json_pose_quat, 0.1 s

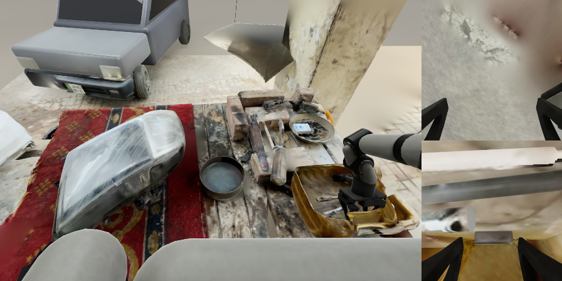R 339 -396 23, -47 -6 -88, 10 -99 1, 56. L -1 541 -101, -21 33 -92, 59 -70 -39, 89. Base. Camera 63 58 661, 69 1 -72, 0 -100 -1
{"right": {"position": [0.339, -0.396, 0.023], "rotation": [0.017, 0.968, 0.050, -0.244], "gripper": 0.056}, "left": {"position": [-0.001, 0.541, -0.101], "rotation": [0.196, -0.922, -0.330, 0.045], "gripper": 0.089}, "base": [0.000, 0.000, 0.000]}

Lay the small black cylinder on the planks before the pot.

{"right": {"position": [0.340, -0.395, 0.018], "rotation": [0.017, 0.971, 0.052, -0.233], "gripper": 0.057}}
